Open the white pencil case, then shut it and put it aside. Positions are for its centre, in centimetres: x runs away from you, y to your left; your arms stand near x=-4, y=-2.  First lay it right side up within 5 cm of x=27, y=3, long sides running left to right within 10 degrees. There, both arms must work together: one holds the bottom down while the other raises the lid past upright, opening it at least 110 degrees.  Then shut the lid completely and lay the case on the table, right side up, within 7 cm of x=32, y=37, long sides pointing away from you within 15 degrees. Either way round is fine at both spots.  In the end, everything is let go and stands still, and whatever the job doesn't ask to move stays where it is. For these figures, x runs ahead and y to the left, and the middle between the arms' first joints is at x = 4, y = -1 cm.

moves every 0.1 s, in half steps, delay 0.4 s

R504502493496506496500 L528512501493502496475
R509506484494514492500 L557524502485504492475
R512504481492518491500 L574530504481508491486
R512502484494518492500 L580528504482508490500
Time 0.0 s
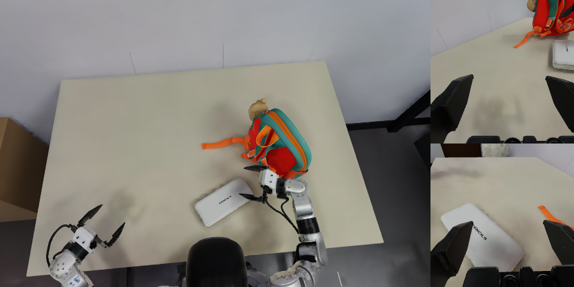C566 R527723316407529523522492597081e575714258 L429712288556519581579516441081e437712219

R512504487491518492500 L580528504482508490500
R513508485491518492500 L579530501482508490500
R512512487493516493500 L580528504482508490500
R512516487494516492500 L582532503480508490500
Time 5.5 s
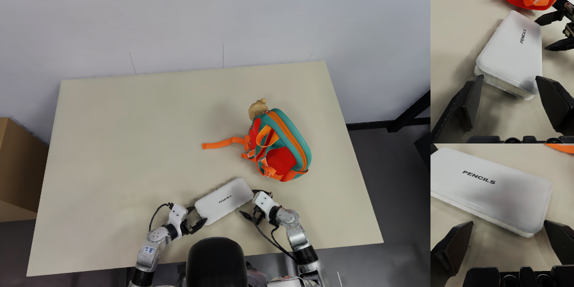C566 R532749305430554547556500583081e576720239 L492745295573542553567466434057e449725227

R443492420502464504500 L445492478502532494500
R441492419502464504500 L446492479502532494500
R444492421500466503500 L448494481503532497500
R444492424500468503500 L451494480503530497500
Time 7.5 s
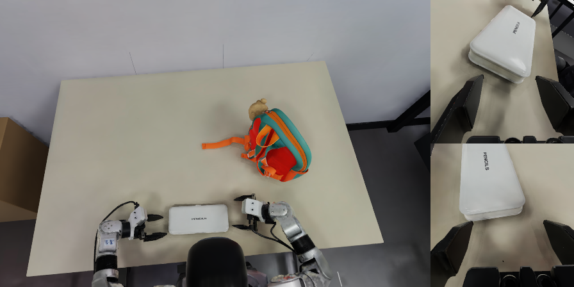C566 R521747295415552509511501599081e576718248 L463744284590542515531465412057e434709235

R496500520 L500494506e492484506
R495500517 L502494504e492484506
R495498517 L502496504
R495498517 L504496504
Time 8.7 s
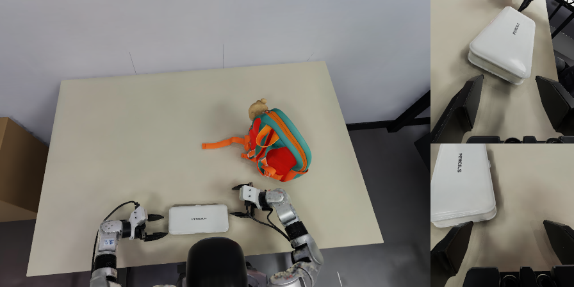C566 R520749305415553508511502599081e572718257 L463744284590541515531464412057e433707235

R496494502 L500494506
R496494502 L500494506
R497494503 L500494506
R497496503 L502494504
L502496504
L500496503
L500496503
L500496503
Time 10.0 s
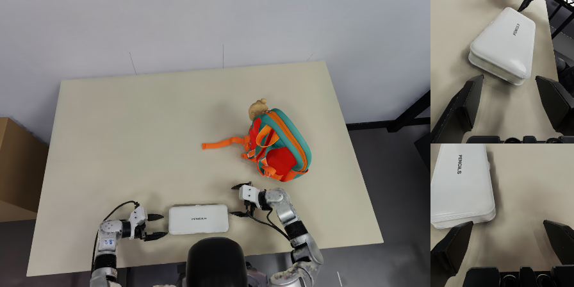C566 R519748306415552508510501599081e572718257 L463744285590541516531465412057e433707236

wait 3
R500504506500506500500 L503502518500506500500
R502510513500510500500 L505504534500514500500
R499508513499510499500 L509510524497512503500
R499508507499506499500 L507516501495506503500
R496504502 L511512491495502503500
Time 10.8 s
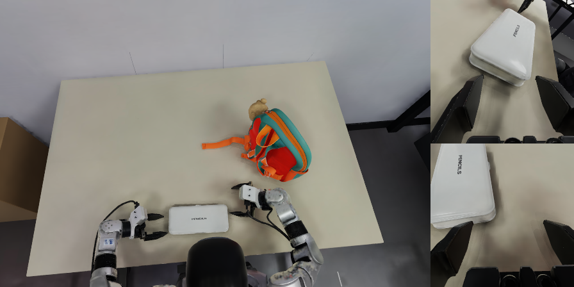C566 R519748306415552508510501599081e571718257 L463743286590540516531465412057e433708236

R492502501 L517506496
R487500499 L525504498e494488500
R484498500 L527502500e494488500
R487498499 L523500499
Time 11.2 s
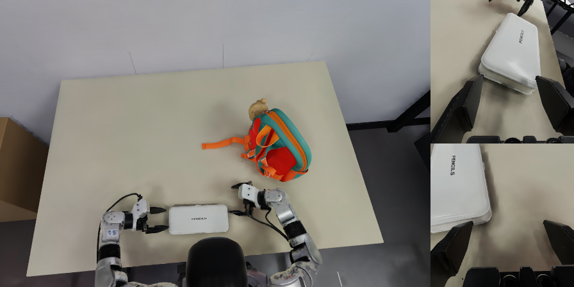C566 R518749307415552511514502599081e571718258 L464743290591540512526466410057e435709242

R486496498501498499500 L519496490
R483496495503494500500 L516494482500502494500
R481496494503492500500 L516492479500502494500
R481496491503492503500 L516490479501500493500
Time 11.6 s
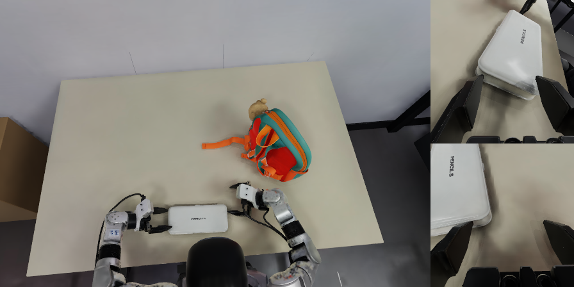C566 R517749307416553511515503599081e570718258 L466744290589543513529466411057e434707241

R481496491503492503500 L514490481501500493500
R481498491502492504500 L514488481501500493500
R483498493500492503500 L515488489501502493500
R485498492500494503500 L515488495504504493500
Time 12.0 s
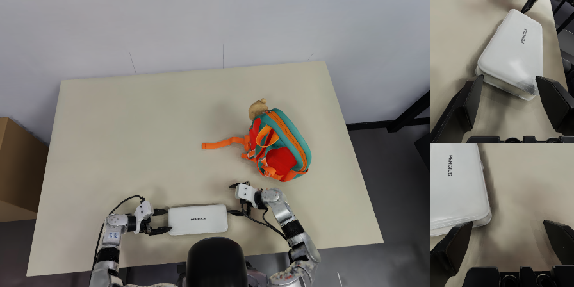C566 R517749307417554511514502599081e570718258 L466744289589544515532466412057e433706239

R487498494 L515490498504506493500
R487498494 L515490498504506493500
R487498494 L515490498504506493500
R488498495 L515490498504506493500
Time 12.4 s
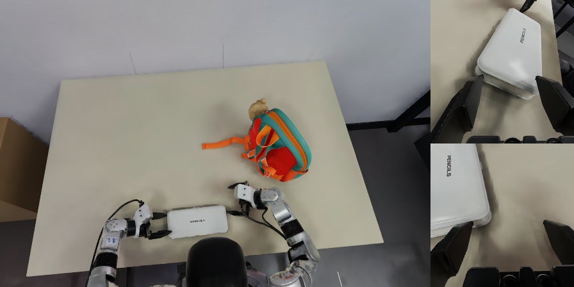C566 R516749306416554509512502599081e570718259 L466744286588544517534465413057e432705236

R488498495 L515490498504506493500
R487498494 L515490498504506493500
R487498494 L515492498502506494500
R488498495 L515490498502506494500
R487498494 L514492496502506494500
R487498494 L514492496502504494500
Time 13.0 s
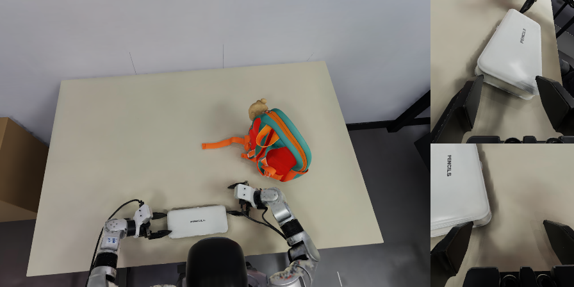C566 R516749306416554509511502599081e570718259 L466744286588544517534465413057e432705236

R487496494 L514492496502504494500
R487498494 L514492496502506494500
R487498494 L514492496501506493500
R487498494 L514494496501506493500
R487496494 L512494495501506493500
R487498494 L514494493501504496500e497496503
R487496494 L514494493501506496500e497494503
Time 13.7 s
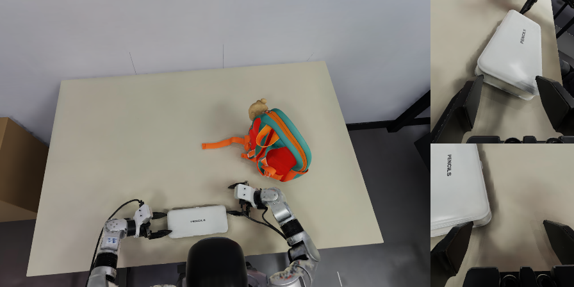C566 R516749306416554509511502599081e570718259 L466744286588543518534465413057e432705236

R487498494 L515496495501504496500
R487498494 L514498496500504494500
R486496495 L512496495501504493500
R486496495 L512496495500506494500
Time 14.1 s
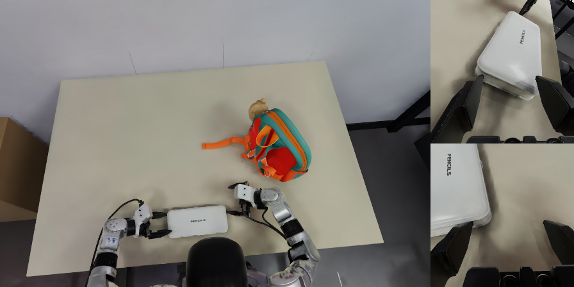C566 R516749306416554509511502599081e570718259 L466743286589543517534466412057e432704236

R487498494 L512496495500506494500
R486498495 L514492493510506495500
R486500495 L512490492520504496500
R487502494 L514486493531504498500
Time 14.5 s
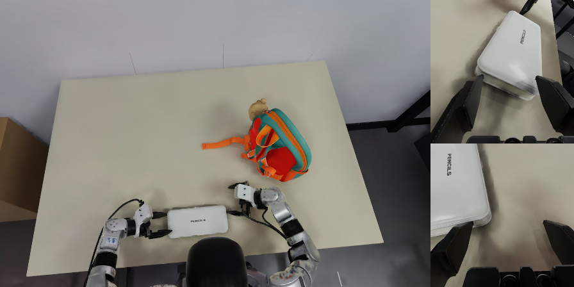C566 R516749306416554509511502599081e570718259 L466744287588543518534466413057e432704236

R487502494 L514480496538506499500
R487504494 L512478495543508500500
R487504494 L512480492543508503500
R487502494 L512480492547506504500
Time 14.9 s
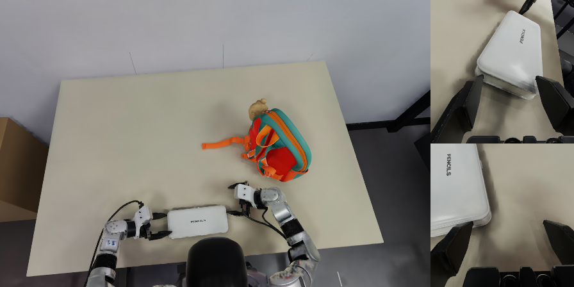C566 R516749306416554508511502599081e570718259 L466744286588542520534470411057e432704235

R487502494 L512482489549506505500
R494504495 L507486493551502505500
L501486493552500508500
R501502499 L501490490552500508500
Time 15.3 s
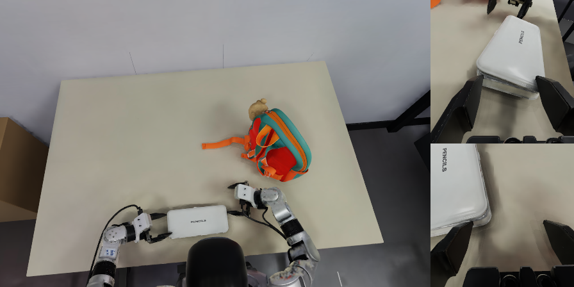C566 R515749306416553508510501599081e570718259 L467741285588538528533491406057e432704230

R504504498 L501492487550500510500
R504504498 L499494486546500508500
R504504498 L499496483546500508500
R501504499 L498500487532500507500
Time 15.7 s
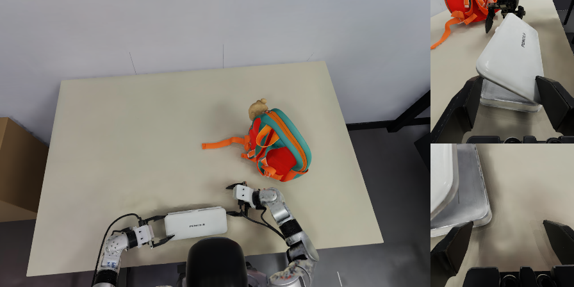C566 R514749306415552507510501600081e569718259 L469738283588529536532519407057e433706226

R501502499 L496500486530500508500
R501502499 L498500485530500508500
R501504499 L499500486527498505500
R501502499 L498502490514498505500
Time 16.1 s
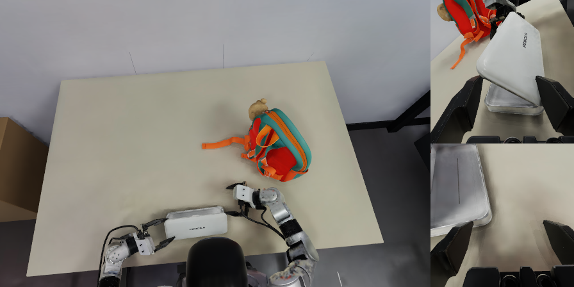C566 R514749306415552507509501600081e569718259 L469736281588521543531545416057e435710222

L498504493
L498506496
L498508496
L498506496
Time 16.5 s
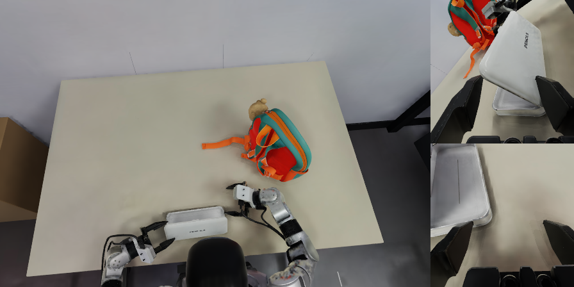C566 R514749306415552507509501600081e569718259 L470735279587515547530560426057e438713221

L498506496
L500506497
L500506497
L498508496
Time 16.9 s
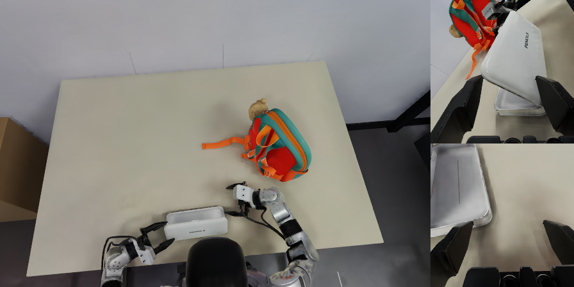C566 R514749306415552507509501600081e569718259 L469735279587515547529562427057e438714221

L498508496
L498508496
L500506497
L500506497
L500506497
L500504497
L500504497
R514492502504496490500 L499504499
R526482504504492480500 L499504499
R516464503505488470500 L499504499
R497452500506484466500 L499504499
R464470492508484464500 L499504499
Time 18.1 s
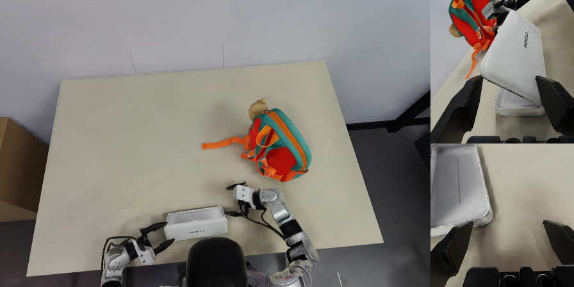C566 R515749306415553507509501600081e569718259 L469735278587515547529562427057e438714221

R445494489508486464500 L499504499
R440530487507486474500
R448552489507486483500
R471558493505492491500
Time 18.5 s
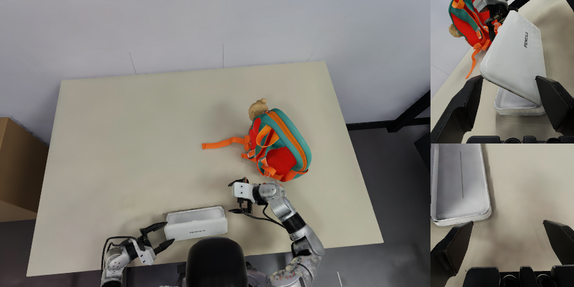C566 R516743307425566504501496600081e571713264 L469735278587515547529562427057e438714221

R483548498505496497500
R496528502
R503520503
R509516502500504494500 L512498484487506499507
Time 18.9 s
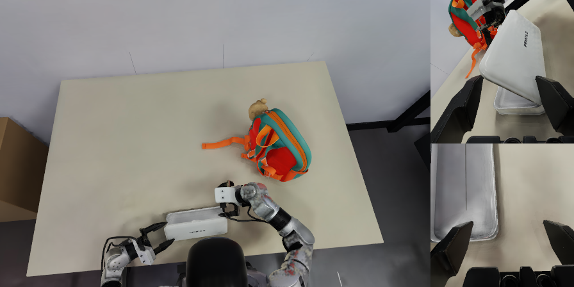C566 R507747304435576499491493599081e565713269 L469735278587515547529561427057e438714221

R509514502498504496500 L522496469475510502507
R509514502498504496500 L523488456473516503505
R509514502498504496500 L518482452480518504500
R509514502498504496500 L510480453489518504500
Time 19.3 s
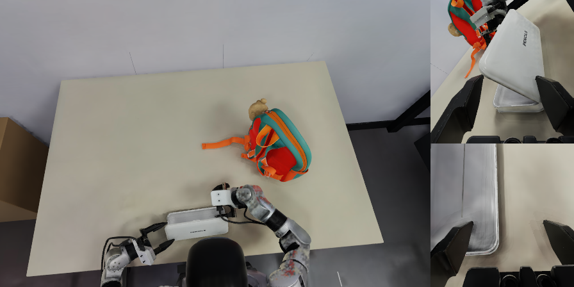C566 R504750303434575500489490599081e563714268 L469736278587517547529560425058e437712220

R509514502500504494500 L507480453495518506500
R509514502498504496500 L504484471500512503500
R509514502498504496500 L504490474504510501500
R510514504500504494500 L501498474503510500500
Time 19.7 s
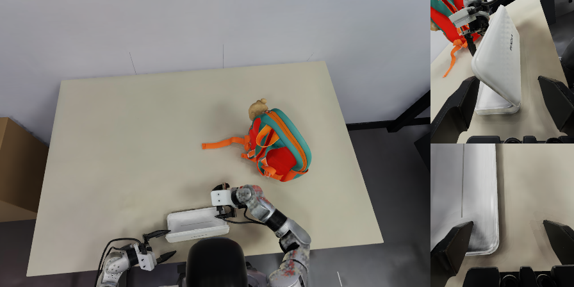C566 R504750303434575500489490599081e563714268 L472736269590527536520548414063e434705217

R509514502498504493500 L501500472503510500500
R509514502498504493500 L500506476501508501500
R510514504498504496500 L500508482501508501500
R509514502498504496500 L502510483500506500500
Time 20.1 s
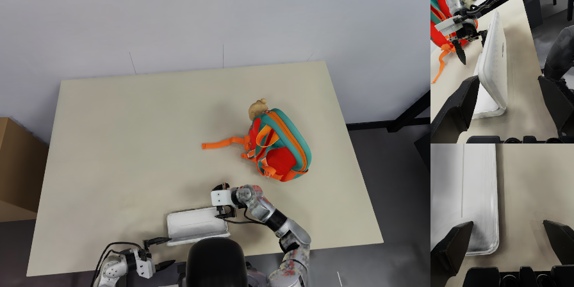C566 R504750303434575500488490599081e563714268 L472734263591530528512546412063e433701215

R509514502498504496500 L500514482500506500500
R510514504498506496500 L500512482500506500500
R509514502498506496500 L500512482500508500500
R509514502498506496500 L502508486
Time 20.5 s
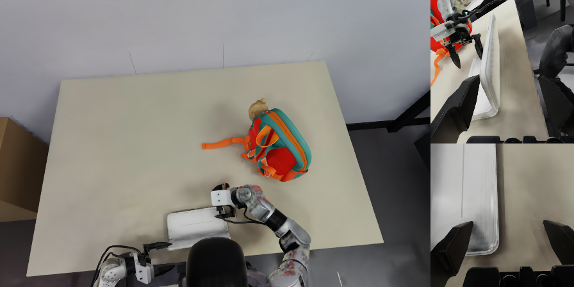C566 R504750303434575499488490599081e563714269 L472735260592530524507547412063e433701214

R510514504498504496500 L502506491
R509514502498504496500 L501502496
R509514502497504495500
R510514504498506493500
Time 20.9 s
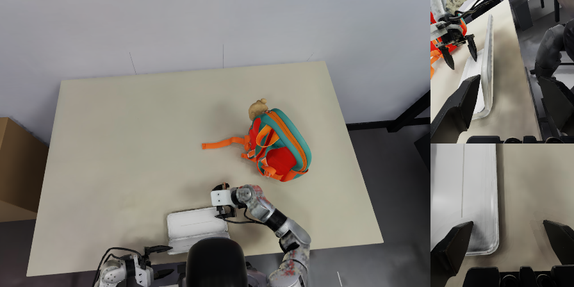C566 R504750303434575499488490599081e563714269 L472737257593531520504547412063e434702214

R510514504498506493500
R509514502500504494500
R509514502498504496500
R509512502498504496500
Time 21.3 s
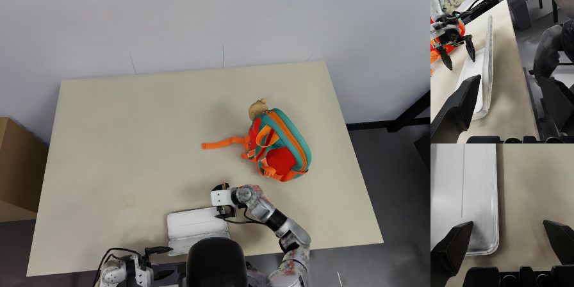C566 R504750303433575499488490599081e563714268 L472737257593531520503547412063e434703214

R509514502498504496500
R509514502500504494500
R510514504500504494500
R510514504498504496500
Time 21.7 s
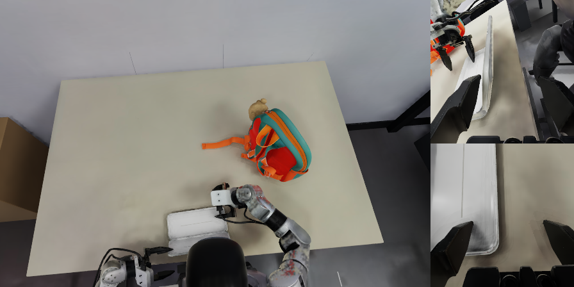C566 R504750303434575499488490599081e563714269 L472737256593530519503547412063e434702214

R509514502498504496500 L503484527506494502500
R509514502498504496500 L505468552512490505500
R510514504498506493500 L505468555512492508500
R510514504498506493500 L502468555515492510500
R509514502500506494500 L501466559518492510500
R509514502498504496500 L498458560522492511500
R509512502 L496458553523494513500
R509514502498504496500 L496462547526494515500
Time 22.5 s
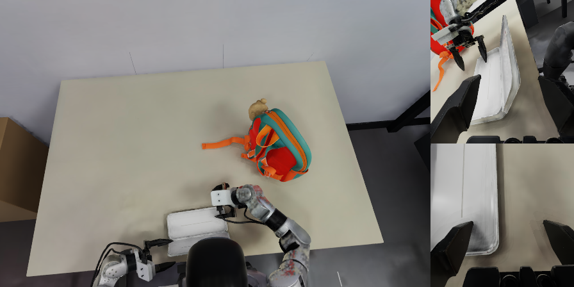C566 R504750303434575499488490599081e563714269 L473733263592531525506551414063e433701215

R510514504498504496500 L496468544527496518500
R510514504498504496500 L495478551527498521500
R510514504497506495500 L495488557527498521500
R510514504497506495500 L493494553525498522500
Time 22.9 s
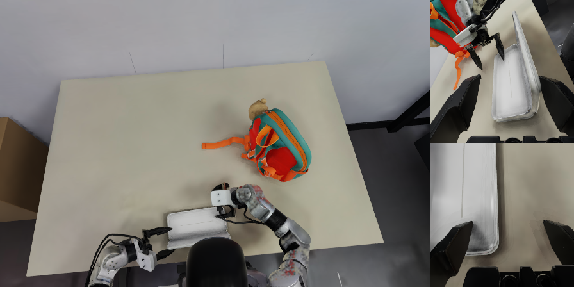C566 R504750303434575499488490599081e563714269 L473727272589533533506561421063e432699217

R510514504497506495500 L494502543521498524500
R508488512498504496500 L496504526521500524500
R507464522498504496500 L500502516523504523500
R520450523 L502498507524506524500
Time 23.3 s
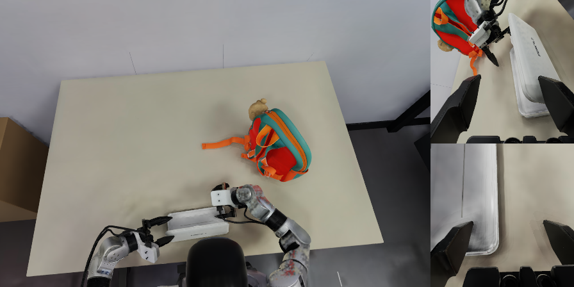C566 R504750303434575499488490599081e563714269 L472723281585536539500573432063e431700221

R525444520 L505494507524508524500
R548458513499500513500 L505496512524508524511
R563470510499498523500 L506502521523508523511
R546480508500498521500 L503502518517506517507
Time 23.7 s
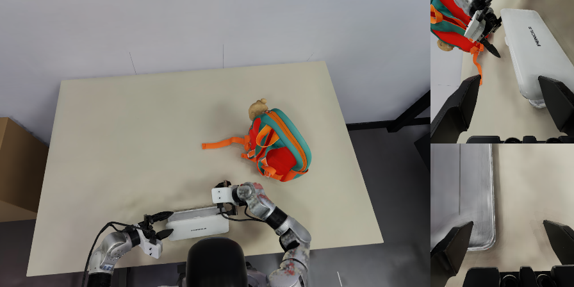C566 R506748306436577500490491599081e564713270 L472725284580543542489579440063e431702223

R531486490496500520500 L504510517514506518508
R522492469490500520500 L505520518513506519507
R524498449484502521500 L507526519516508522500
R516494442484500521500 L505536515516506522500
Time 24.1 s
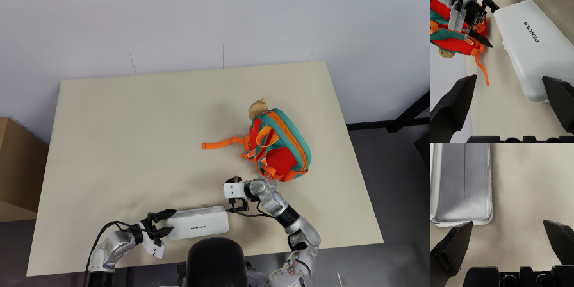C566 R515743307432574499491492599081e570710268 L473725286576547544476584451073e432703224

R507494453491498519500 L502540510514506520500
R501496469497498519500 L502540507514506520500
R496498480500494518500 L500536503512506516500
R496502483500492518500 L497540500509506514500
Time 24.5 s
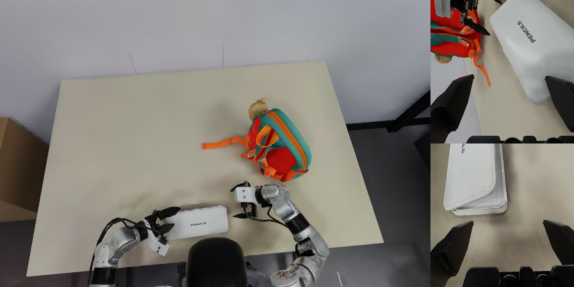C566 R520744300425566494492500600081e574712262 L475729289573552544465584458080e432706227

R494506489500488516500 L497524497505504510500
R495508493500488516500 L493510499501502508500
R497506497499492510500 L488486495499500507500
R500502500500496506500 L488460492
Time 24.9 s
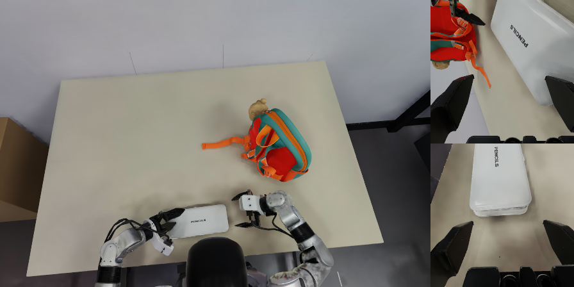C566 R521745294420559490490502599081e577714256 L476734289571553546458585467080e434710227

L468464488
L458466493505498497500
R496498502 L464480498507498495500
R496498502 L467492498507498498500
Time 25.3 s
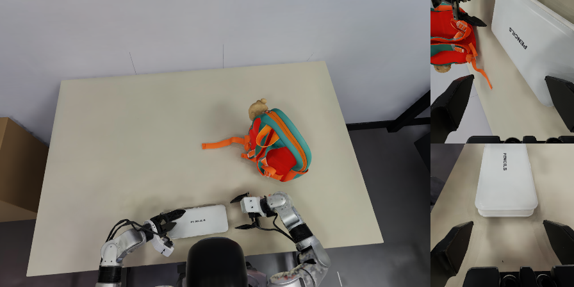C566 R520746292416553485484502599081e575716255 L476735288571555545455583469080e434710227

Re506490505 L471500496
Re507490507 L473504495
L480510498
L486510501
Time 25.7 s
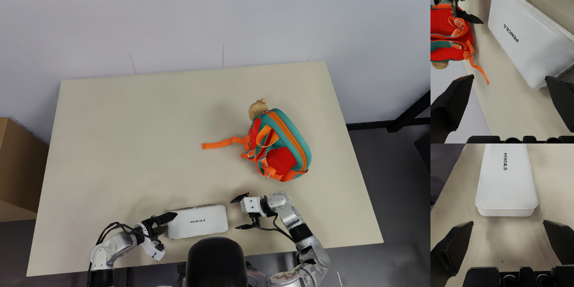C566 R520746292416552485484502599081e575715255 L470732286570556545455583467080e433706225

R500496503 L487512502503500503500
R500496503 L487510502
L489508504
L490510502
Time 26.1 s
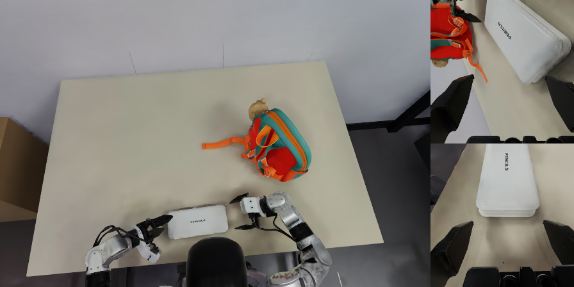C566 R520746292416552484483502598081e576715256 L466734284570555545455583468080e433707224

L490508502503498503500
L492502503
L495496506
L495494506
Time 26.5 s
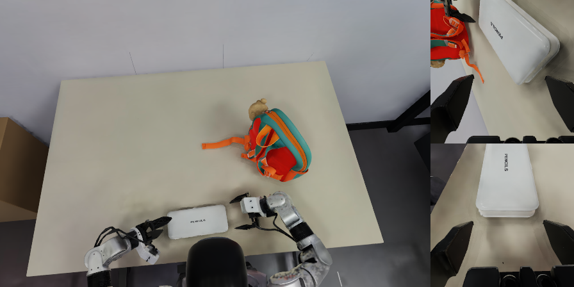C566 R520746292416552484483502599081e576714256 L465737284570556545455583468080e434708224

L495494506
L495494506
L498494506
L498494506
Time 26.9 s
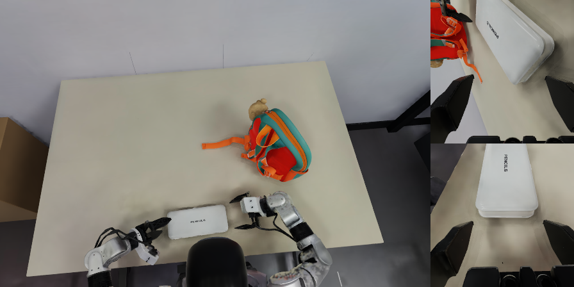C566 R520746292416552485483502599081e576714256 L464738283570556545455583467080e434709224

L498494506
L498496506
L499496504
L499496504
L499496504
